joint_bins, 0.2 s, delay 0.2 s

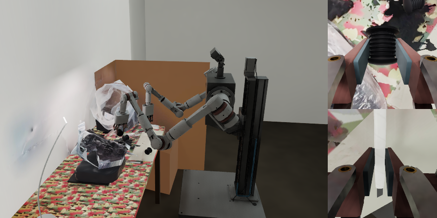R joints 146 -92 -106 -80 16 131 62, 560 -183 61, 4 1 -100, -65 -76 -4, 12. L joints -137 -93 126 -88 -35 101 8, 696 100 143, 23 -36 -90, -84 -54 1, 30. Torso joints 430. Base. Head 0 46. Camera 184 1813 955, 12 -93 -34, -99 -12 0

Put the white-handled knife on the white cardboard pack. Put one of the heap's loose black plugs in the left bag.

127 151 127 123 149 123 84 0 123 130 122 125 146 137 94 0 128 128 128 128 128 128
